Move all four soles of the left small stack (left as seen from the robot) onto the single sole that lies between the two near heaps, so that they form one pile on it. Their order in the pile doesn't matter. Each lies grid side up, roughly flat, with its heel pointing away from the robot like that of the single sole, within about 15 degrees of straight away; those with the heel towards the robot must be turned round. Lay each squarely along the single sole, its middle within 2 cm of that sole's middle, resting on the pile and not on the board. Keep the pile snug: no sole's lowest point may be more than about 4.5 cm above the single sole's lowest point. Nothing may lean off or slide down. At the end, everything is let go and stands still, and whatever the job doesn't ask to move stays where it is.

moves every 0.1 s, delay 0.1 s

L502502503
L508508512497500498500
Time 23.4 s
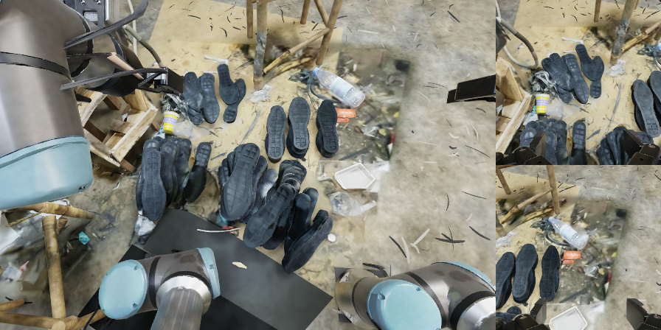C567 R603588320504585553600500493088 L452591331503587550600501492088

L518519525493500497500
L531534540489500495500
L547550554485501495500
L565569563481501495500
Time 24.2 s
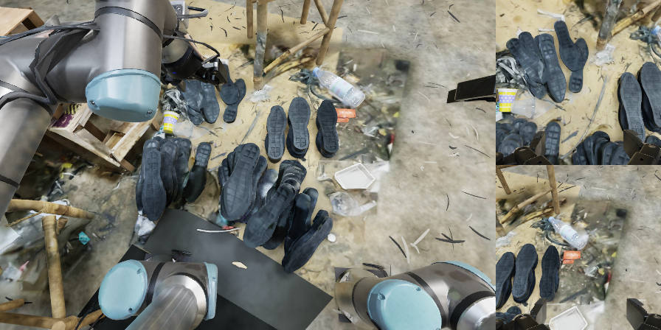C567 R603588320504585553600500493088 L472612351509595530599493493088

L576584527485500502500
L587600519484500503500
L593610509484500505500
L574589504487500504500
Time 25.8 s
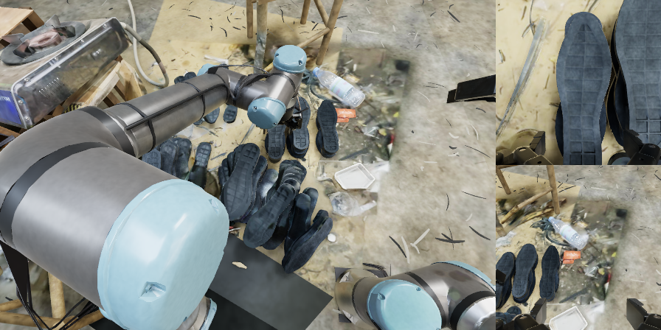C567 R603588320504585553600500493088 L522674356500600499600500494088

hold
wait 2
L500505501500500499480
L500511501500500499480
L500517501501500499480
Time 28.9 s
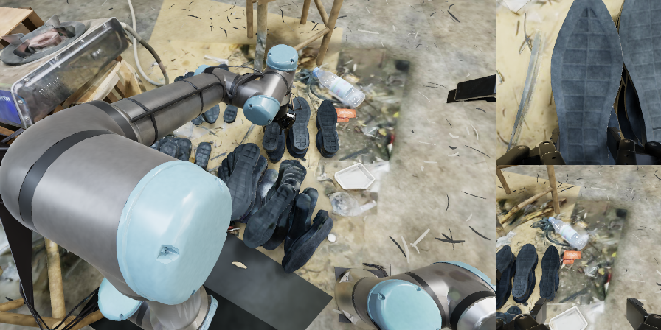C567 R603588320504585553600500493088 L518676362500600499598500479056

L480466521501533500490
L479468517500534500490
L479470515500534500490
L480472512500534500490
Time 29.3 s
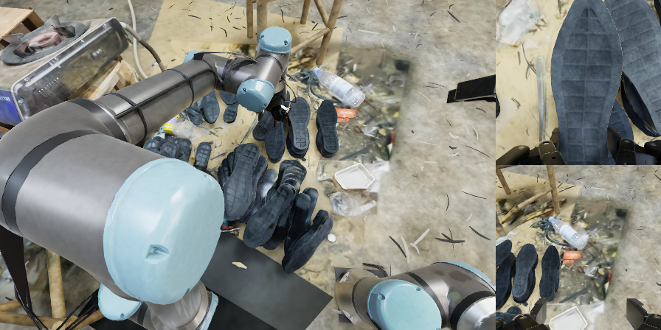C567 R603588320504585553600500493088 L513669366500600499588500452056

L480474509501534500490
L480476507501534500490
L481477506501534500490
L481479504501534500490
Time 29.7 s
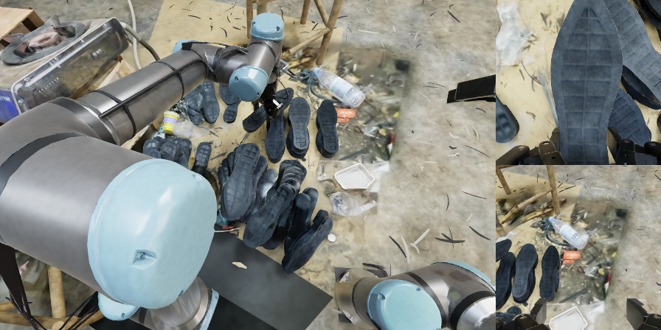C567 R603588320504585553600500493088 L508663369500600499571500429056

L481480503500534500490
L480481502500535500490
L480481501500535500490
L480482501500535500490
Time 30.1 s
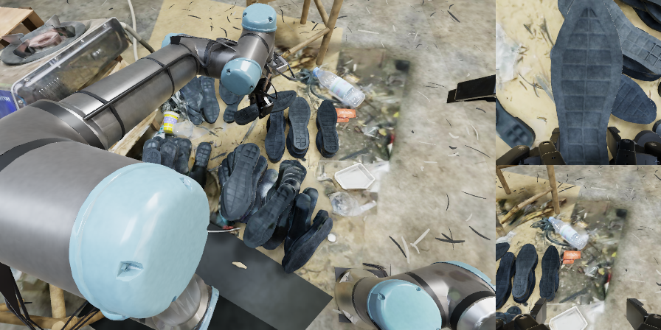C567 R603588320504585553600500493088 L503658370499600499545499410056

L480482500501534500490
L480483499501534500490
L480484498501534500490
L479485496500534500490
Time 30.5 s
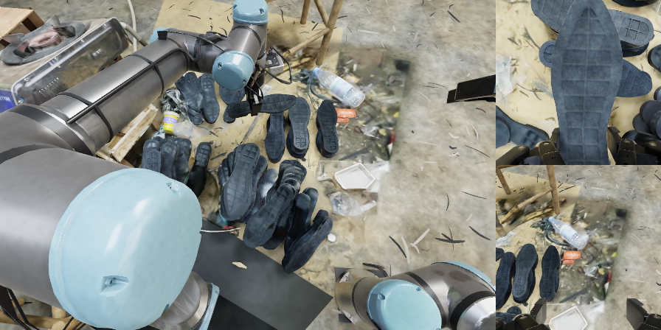C567 R603588320504585553600500493088 L499654370499600500517500401056

L479485496500534500490
L479485496500534500490
L479485495500534500490
L479485495500535500490
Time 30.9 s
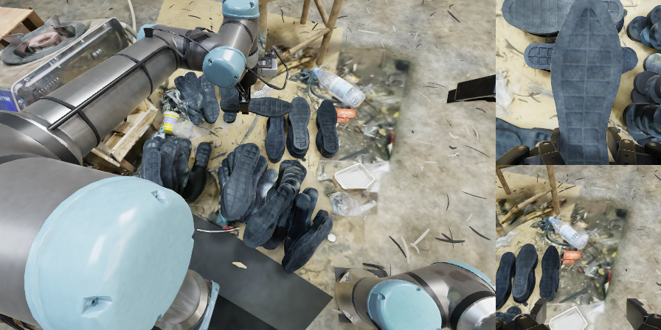C567 R603588320504585553600500493088 L494651369499600500489500401056

L479486495500535500490
L479486495500535500490
L479486495500534499490
L479486495500534499490
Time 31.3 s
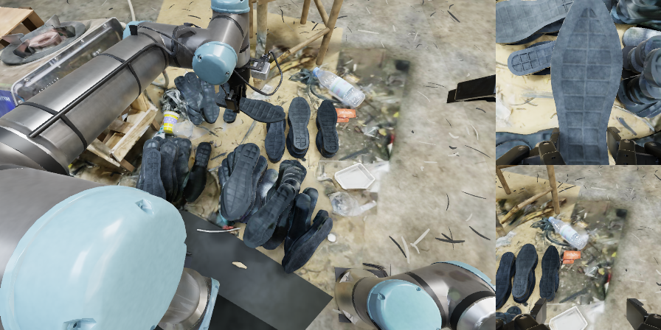C567 R603588320504585553600500493088 L488648368499600500460499408056

L479485495501534499490
L480485495501534500490
L480486495501534500490
L480486495500534500490
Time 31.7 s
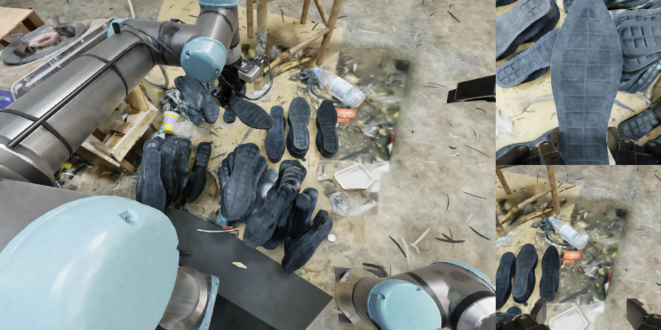C567 R603588320504585553600500493088 L484645367500600500439500421056

L479486495500534500490
L481487496500531500490
L483488496500528500490
L488491497500520500490
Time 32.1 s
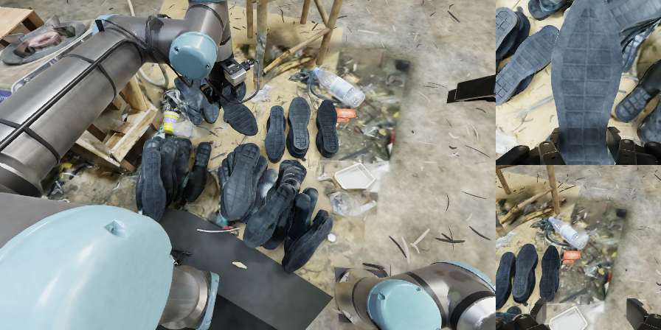C567 R603588320504585553600500493088 L479642366500600500419500441056

L492494498500513500490
L496497498501507500490
L498498499501503500490
L499498499
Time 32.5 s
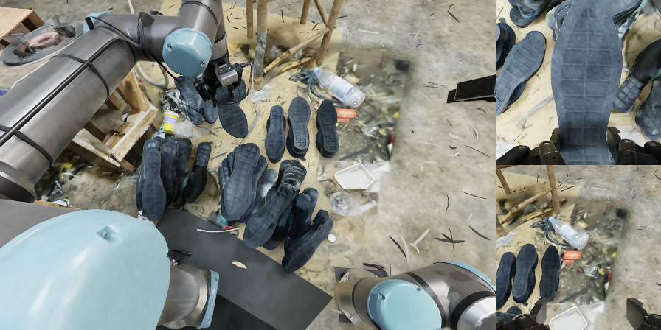C567 R603588320504585553600500493088 L477640365500600500412500453056

hold
hold
hold
hold
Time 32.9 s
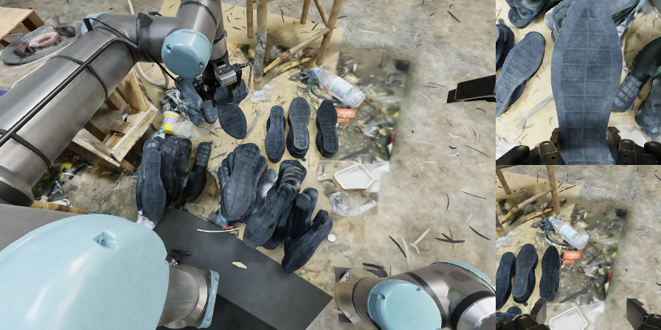C567 R603588320504585553600500493088 L477640365500600501412500453056

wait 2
L498505499500501500490
L492517497500505501490
L482534492500511502490
L471553485501518503490
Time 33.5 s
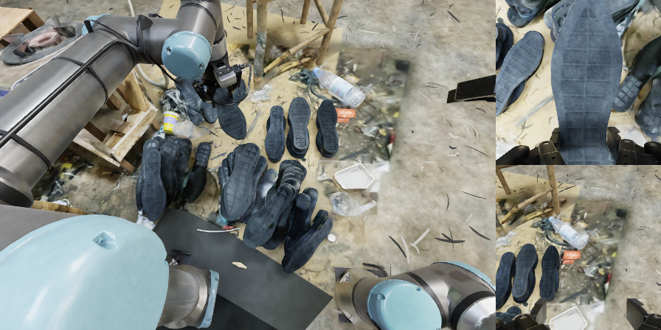C567 R603588320504585553600500493088 L476642364499600501411500455056

L460570476501524504490
L452583465502529505490
L448590454501532506490
L447591445501534506490
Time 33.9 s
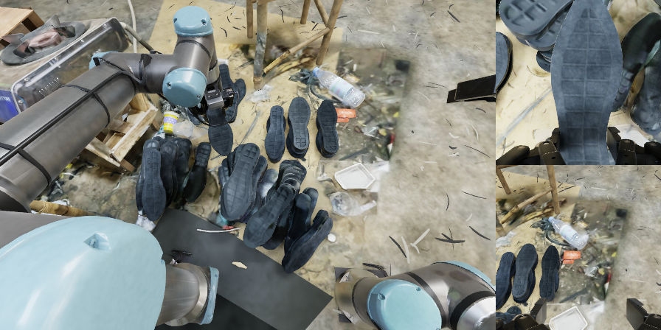C567 R603588320504585553600500493088 L466659358496600502404497474056

L450586438500533506490
L455577437500531506490
L463563442500526505490
L473547454500520504490
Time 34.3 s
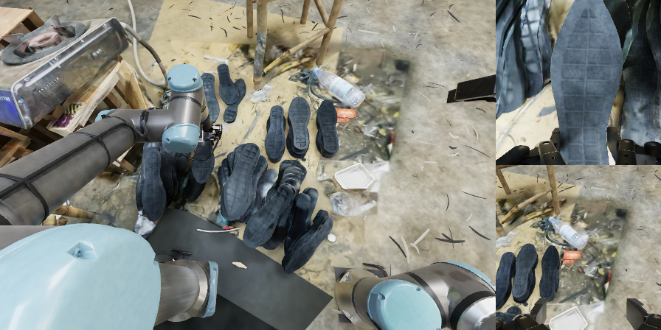C567 R603588320504585553600500493088 L456677346493600504400493497056

L483530469500513503490
L490517481499508502490
L495508490499504501490
L498504495
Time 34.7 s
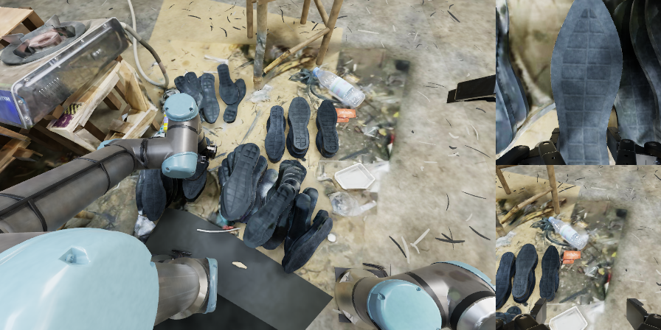C567 R603588320504585553600500493088 L451686337490599505401490510056

L499502498
hold
hold
hold
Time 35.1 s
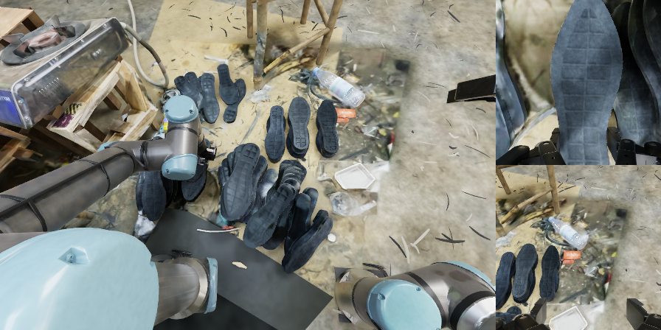C567 R603588320504585553600500493088 L450687336490599504401490511056

L500504500
L500509500
L500511500
L500513500
L500511500
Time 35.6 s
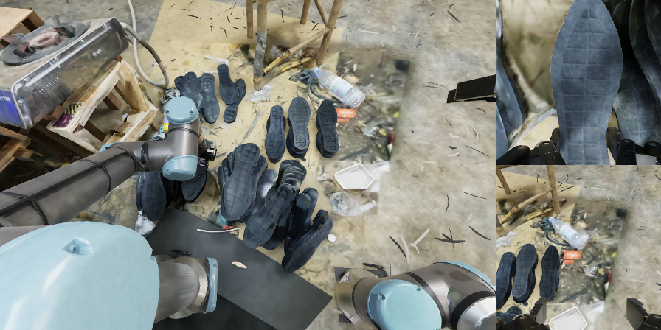C567 R603588320504585553600500493088 L450689336490599504401490511056

L500509500
L500506500
L501504500
L501502500500500500514
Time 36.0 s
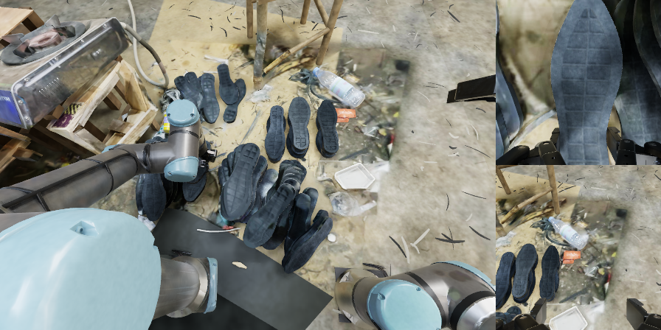C567 R603588320504585553600500493088 L450691336490599504401490511056

L501501500500500500512
L501500500500500500512
L501499500500500500512
L500491500500500500506
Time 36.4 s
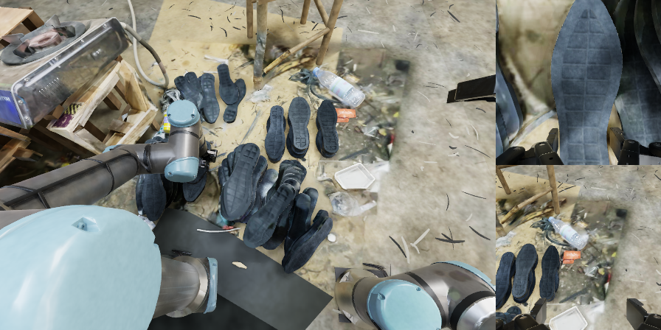C567 R603588320504585553600500493088 L450691336490599504401490512065

L500483500
L501465501500500498500
L503450502499499497500
L511435506499499496500
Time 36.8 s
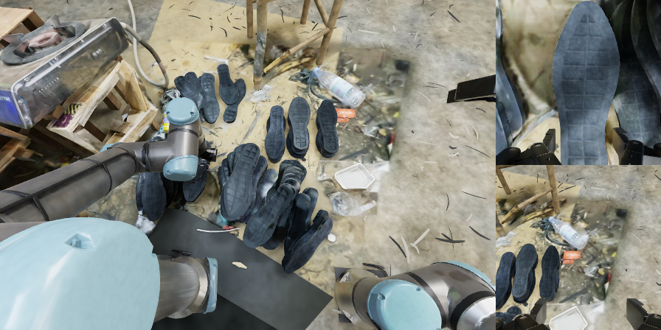C567 R603588320504585553600500493088 L450687336490599504401490511068

L519425510498499495500
L532422516498499495500
L543423520498499495500
L537442517499499496500
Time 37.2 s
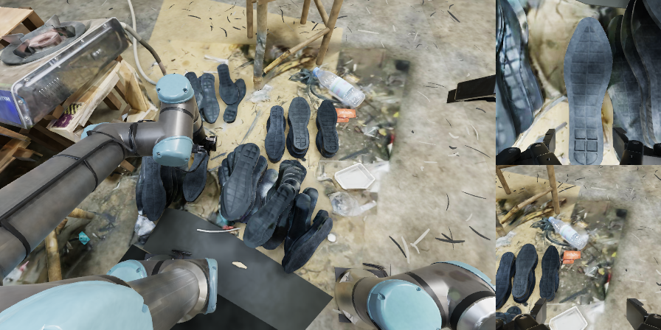C567 R603588320504585553600500493088 L455671338494600502401494511068

L542449519499499496500
L546455521499499496500
L545461521498499496500
L543466520498499497500
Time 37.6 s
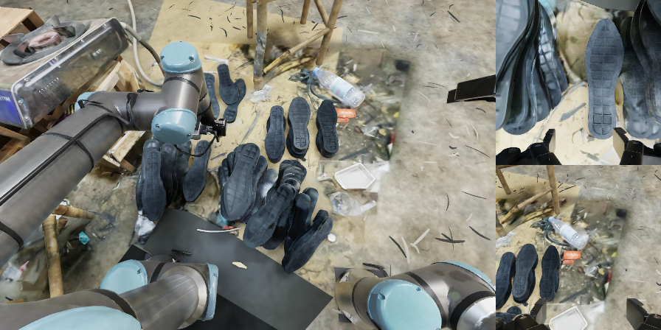C567 R603588320504585553600500493088 L466657344498600501401498510068

L531476515
L520485510
L511491505
L506495503
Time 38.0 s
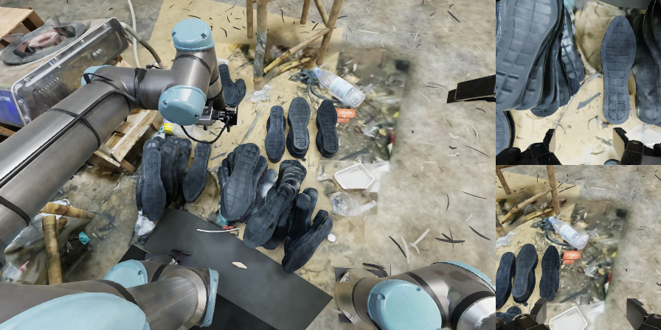C567 R603588320504585553600500493088 L473652347499600500400499509068

L503497501
L501498501
hold
hold
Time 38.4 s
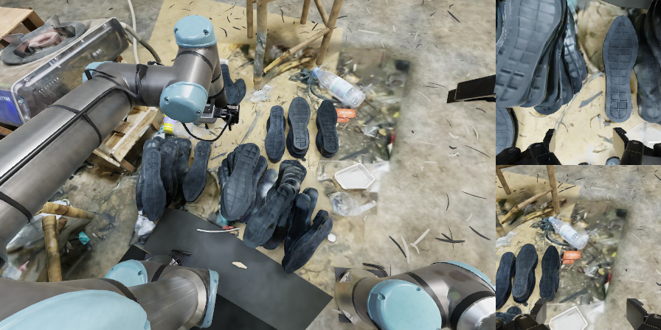C567 R603588320504585553600500493088 L474651348500600500400500509068

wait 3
L505502505
L520507519
L544516537
L571528554501499500500
L597543565
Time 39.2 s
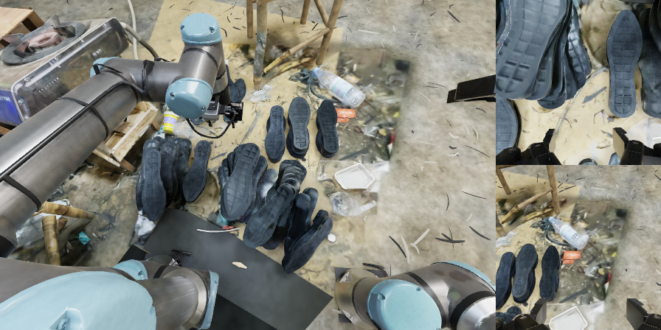C567 R603588320504585553600500493088 L480653354500600500400500509068

L583538553
L596548551501498500500
L601555544
L601559538
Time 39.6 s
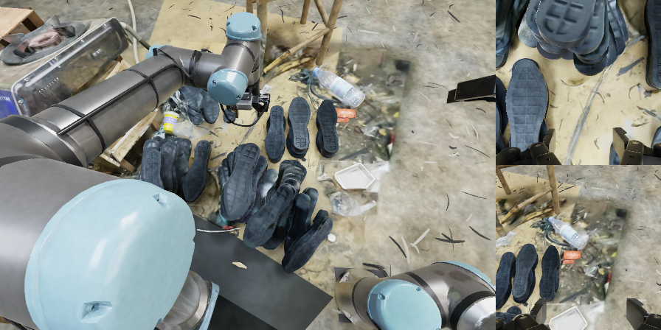C567 R603588320504585553600500493088 L502663368500600500400500508068

L587553528
L561539518
L538525510
L520513505
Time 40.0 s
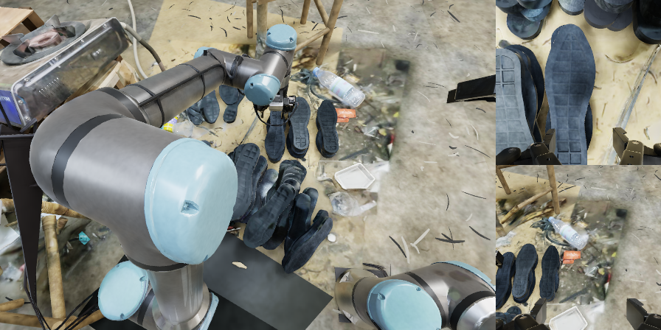C567 R603588320504585553600500493088 L521675375500600501400500507068

L510507502
L505503501
L502502500
hold
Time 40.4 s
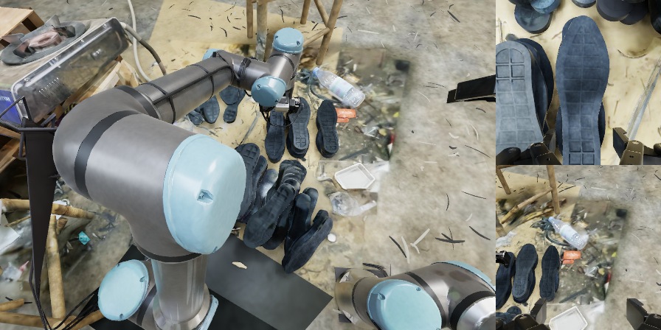C567 R603588320504585553600500493088 L523676375500600501400500507068

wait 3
L500506500
L500512499
L500518499
L500521499
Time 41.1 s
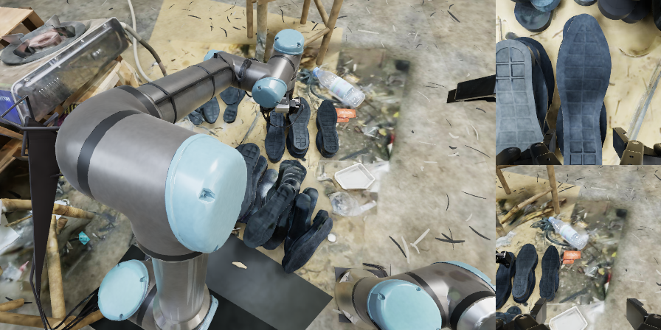C567 R603588320504585553600500493088 L524678375500600501400500507068

L500523499
L500524499
L500520499
L500519500
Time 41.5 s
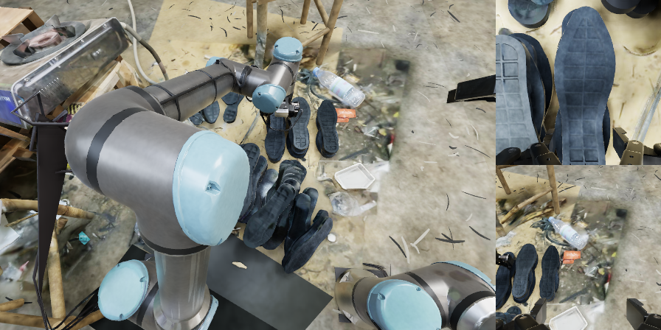C567 R603588320504585553600500493088 L524683375500600501400500507068

L500517500
L500515500
L499512500
L499508499
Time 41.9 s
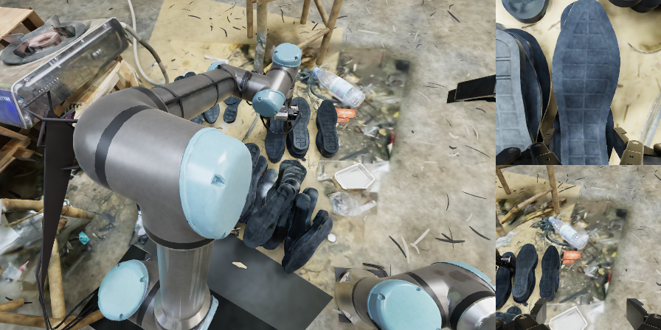C567 R603588320504585553600500493088 L524687375500600501400500507068

L499505499
L499503499500499500472
L500501500500499500472
L500500500500499500472
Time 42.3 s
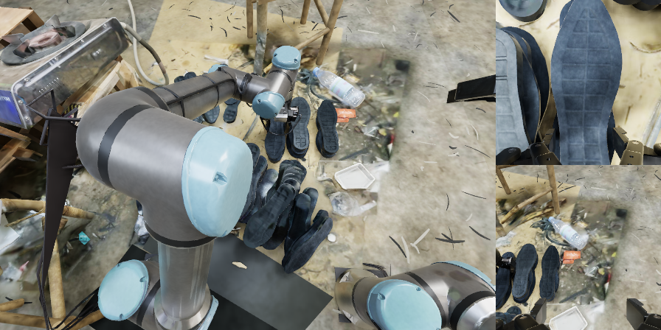C567 R603588320504585553600500493088 L524688375500600501400500507068

hold
L500499500500500500483
L500499500500500500483
L498493503500500500484
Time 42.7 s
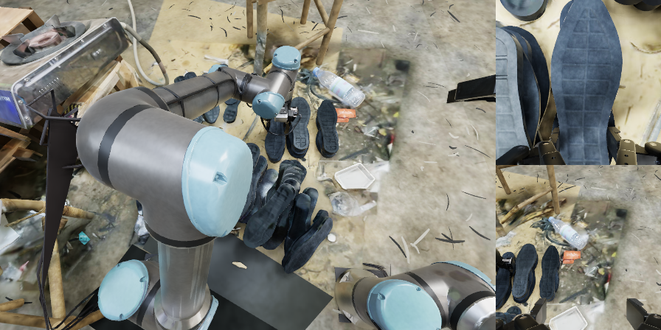C567 R603588320504585553600500493088 L524688375500600501400500506056

L496486506
L490473516
L484462525
L475448534500501500490
L468439539
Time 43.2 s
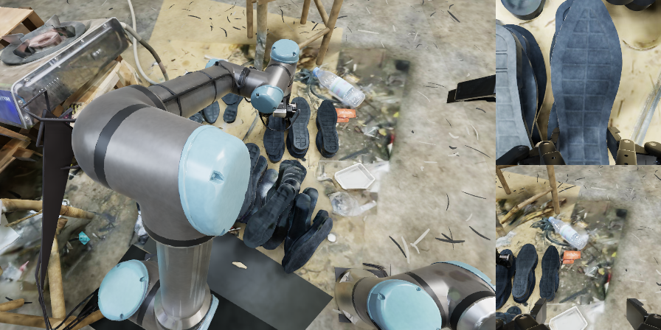C567 R603588320504585553600500493088 L521683379499600500400499506056

L458434536501502500490
L449431531
L458446522
L452448513501502500490
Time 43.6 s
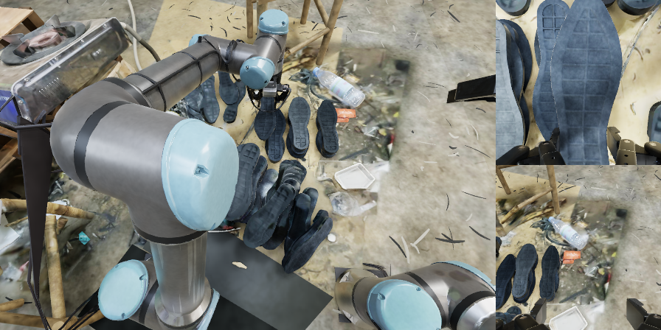C567 R603588320504585553600500493088 L511668387499600500400499507056

L446450506
L440450499500502500490
L435451495
L441458492500502500490
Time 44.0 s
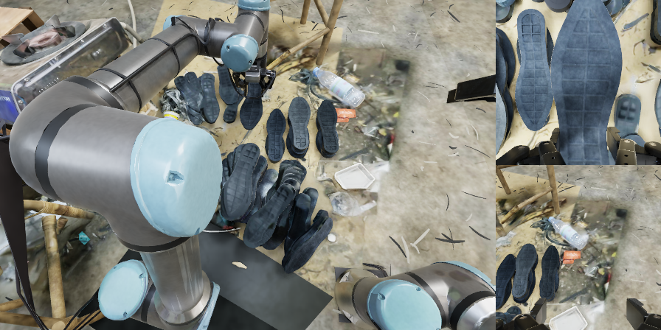C567 R603588320504585553600500493088 L500658388499600501400499509056

L448464491
L464474493
L477483495
L487490497
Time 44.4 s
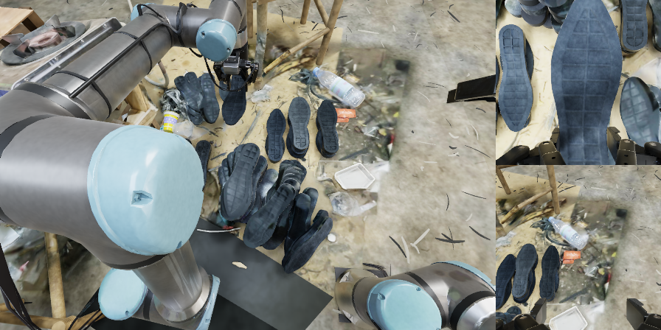C567 R603588320504585553600500493088 L486649386499600500400499510056

L494494499
L497496499
L499497500
hold
